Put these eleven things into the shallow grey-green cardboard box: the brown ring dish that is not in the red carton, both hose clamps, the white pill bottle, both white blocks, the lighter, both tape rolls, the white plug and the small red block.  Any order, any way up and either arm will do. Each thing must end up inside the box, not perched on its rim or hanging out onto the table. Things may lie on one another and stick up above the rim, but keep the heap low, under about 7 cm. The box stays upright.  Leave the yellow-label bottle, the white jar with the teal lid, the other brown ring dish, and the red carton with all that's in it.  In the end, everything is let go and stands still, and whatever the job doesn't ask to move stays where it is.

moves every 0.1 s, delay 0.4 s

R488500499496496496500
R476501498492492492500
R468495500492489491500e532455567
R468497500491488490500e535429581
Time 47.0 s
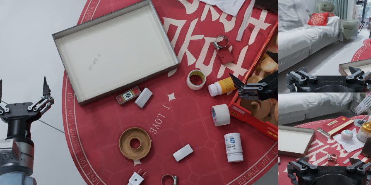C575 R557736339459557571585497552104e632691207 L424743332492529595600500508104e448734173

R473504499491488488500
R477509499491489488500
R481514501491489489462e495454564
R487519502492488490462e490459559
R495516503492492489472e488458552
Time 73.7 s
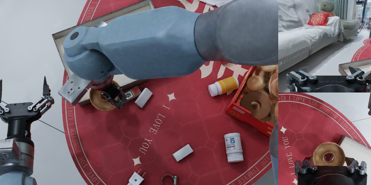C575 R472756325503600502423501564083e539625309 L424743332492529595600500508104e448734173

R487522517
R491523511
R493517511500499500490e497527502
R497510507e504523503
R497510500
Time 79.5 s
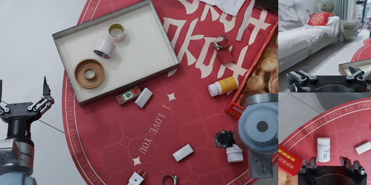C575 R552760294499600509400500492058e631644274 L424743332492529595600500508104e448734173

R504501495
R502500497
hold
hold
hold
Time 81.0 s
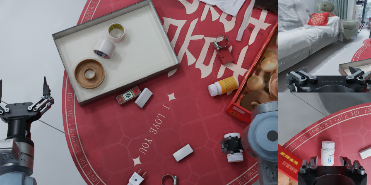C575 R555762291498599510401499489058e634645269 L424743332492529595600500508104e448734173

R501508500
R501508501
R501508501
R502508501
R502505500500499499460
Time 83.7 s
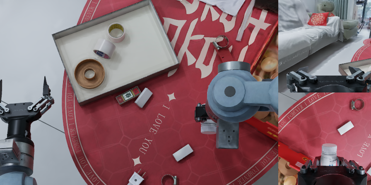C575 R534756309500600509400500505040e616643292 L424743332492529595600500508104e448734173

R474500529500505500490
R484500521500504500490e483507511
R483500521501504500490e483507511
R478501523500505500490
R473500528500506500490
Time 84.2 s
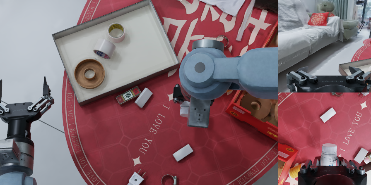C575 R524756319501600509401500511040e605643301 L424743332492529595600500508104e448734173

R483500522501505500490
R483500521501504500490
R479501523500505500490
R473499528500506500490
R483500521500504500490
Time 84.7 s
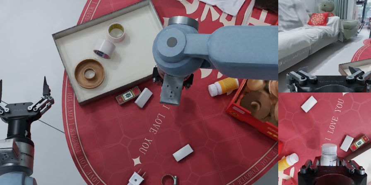C575 R512756330501600509402499519040e592646308 L424743332492529595600500508104e448734173

R483500521501504500490
R479501523500505500490
R473500527500505500490
R483500521500504500490
R485509518501504500490
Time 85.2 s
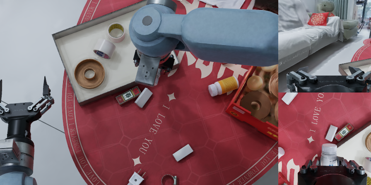C575 R503756339502600509403500525040e582647312 L424743332492529595600500508104e448734173

R485517518500505500490
R484518517500504500490
R488514516500504500490e478506502
R493507510e486501501
R499508506
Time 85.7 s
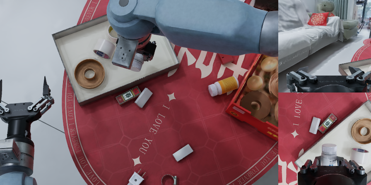C575 R492758348503600509405500532040e570650314 L424743332492529595600500508104e448734173

R500511504501502500490
R500513501
R500510501
R500508502
R500508502500501500490
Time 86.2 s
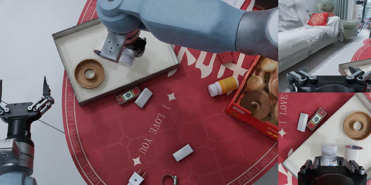C575 R488764353503600509407499536040e562653315 L424743332492529595600500508104e448734173

R500508501
R500508502
R500505502500501500514
R500503501500501500509
R500502501500501500507
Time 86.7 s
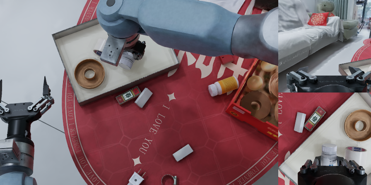C575 R487769353503600509407499537040e561656315 L424743332492529595600500508104e448734173

hold
hold
hold
hold
R500483501
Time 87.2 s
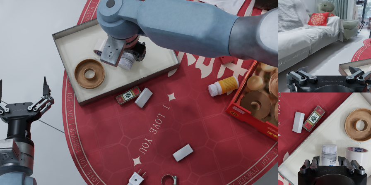C575 R487770354503600509408499538048e561656315 L424743332492529595600500508104e448734173

R500467501
R499458488500501501500
R500461471498502501500
R500476461497502502500
R500488462498502502500
R502495461498502501500
R500496474
R500497474498501501500
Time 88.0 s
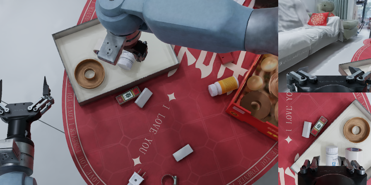C575 R488755345502600506409499542048e566649315 L424743332492529595600500508104e448734173

R502498468497502502500
R501498462497502502500e511495498
R501499474e505494499
R502499475499501501500
R503499469498503502500
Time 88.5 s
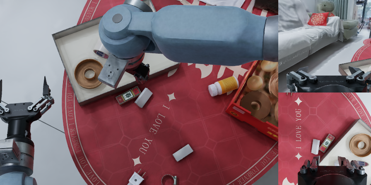C575 R489753331501600503411499546048e572648314 L424743332492529595600500508104e448734173

R502500461497502502500
R501500473
R501499473498501501500
R501499468498503501500
R502500461497503502500
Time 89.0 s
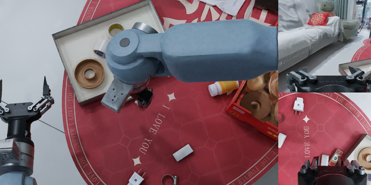C575 R490753315498600499414499550048e576647313 L424743332492529595600500508104e448734173

R502500473498501501500
R502500473498501501500
R501500467498502502500
R502501460497502502500
R502501473e500499500
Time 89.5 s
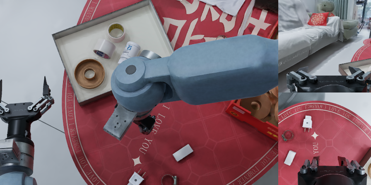C575 R491753300496600496416499554048e580649312 L424743332492529595600500508104e448734173

R501503474498501501500e488471503
R502506471498502501500
R506507472499501500500
R506506478e479470501
R504509486500501500500e484483501
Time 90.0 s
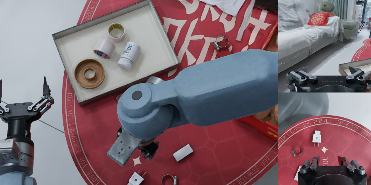C575 R492754285493599492419499558048e580650312 L424743332492529595600500508104e448734173

R503512492
R504512493
R502510493499500500500
R501509494e486489500
R501508496e482483500
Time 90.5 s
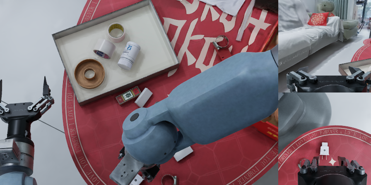C575 R492758275491599490421499561048e570636313 L424743332492529595600500508104e448734173

R502506501
R501506499500501500500
R500507497e487490499
R501505498e482483498
R502501503
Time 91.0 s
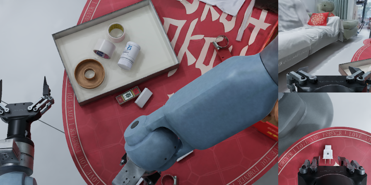C575 R493763272491599489421499561048e565634313 L424743332492529595600500508104e448734173

R501500503
hold
hold
hold
R499505500
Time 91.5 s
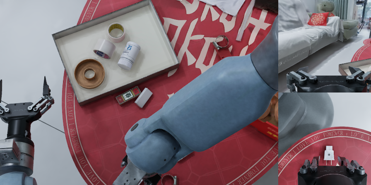C575 R493765271491599489421500562048e560631313 L424743332492529595600500508104e448734173

R499510500
R500512499e486499500
R500509499e484494499
R500507502
R500507502
R500508500
R500507499e490498499
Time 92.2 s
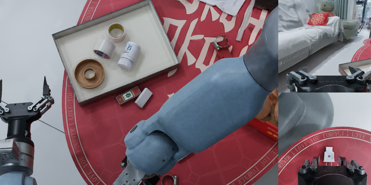C575 R493769270491599489421500562048e557632313 L424743332492529595600500508104e448734173

R500503499499500500460e490494498
R500500502500500500460
R500500502500500500464
R501500500500500500472
R501500500500500500472
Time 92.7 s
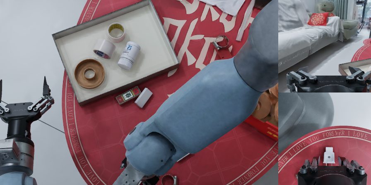C575 R493772270491599489421500562042e553632313 L424743332492529595600500508104e448734173

R501500500500500500472
R501484501500502500490
R501468501500503500490
R499456511501506501490
R501453520501508501490
R501469530501508501490e516464485
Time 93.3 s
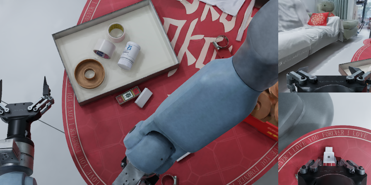C575 R493771271491599488422500562028e554629313 L424743332492529595600500508104e448734173

R501486535501507501490e506474489
R505494539502507499490
R503496539501508500490
R502499538501508501490
R503500539501508500490
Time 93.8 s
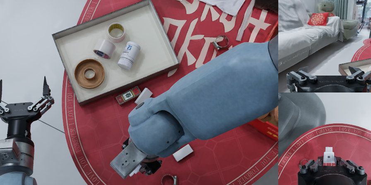C575 R493754279488599490430499571028e563615308 L424743332492529595600500508104e448734173

R502500524500504500490e497493497
R501499525500505501490e497494497
R503500532501506500490
R504500540501508500490
R502500524501505500490
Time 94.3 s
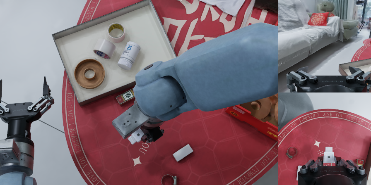C575 R494753297487599492439498579028e567613306 L424743332492529595600500508104e448734173

R502500524501505500490
R503500529500506500490
R503500538500508501490
R502500524500505501490
R503501524501505500490
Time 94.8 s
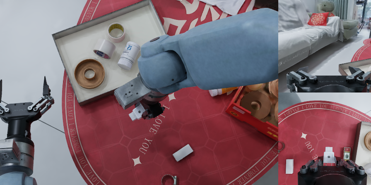C575 R495752312486599495447497585028e567612306 L424743332492529595600500508104e448734173

R503501529500507500490
R504500537500508500490
R502500524500505500490
R502500524501505500490
R502501529500506500490
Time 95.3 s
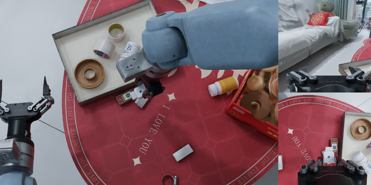C575 R496752326485599497457497590028e568614307 L424743332492529595600500508104e448734173

R503501538501507501490
R502501524501505501490
R503500523500505500490
R503500530500506500490
R503500539501507500490
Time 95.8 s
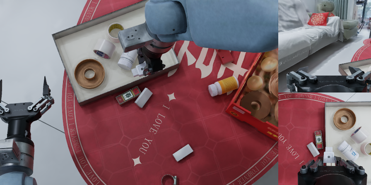C575 R496752340485599499466496594028e567617308 L424743332492529595600500508104e448734173

R502501523500504500490
R502503523500504500490e499513504
R503505530500506500490
R503505538501508501490
R502515527501506501490
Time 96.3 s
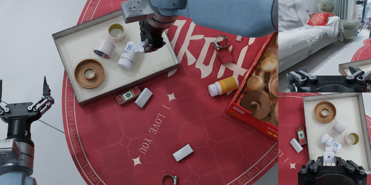C575 R497752355484599501476495597028e564622310 L424743332492529595600500508104e448734173

R501524515500504501490
R501527506
R500521507500502500490
R500511505e501514502
R500509501e504512502
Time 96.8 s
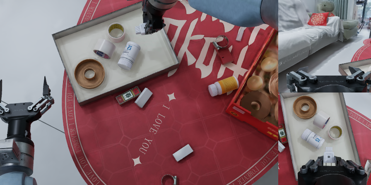C575 R498757367484599503485494599028e562629313 L424743332492529595600500508104e448734173

R499510500
R500511499
R500509500
R499508500
R500508500
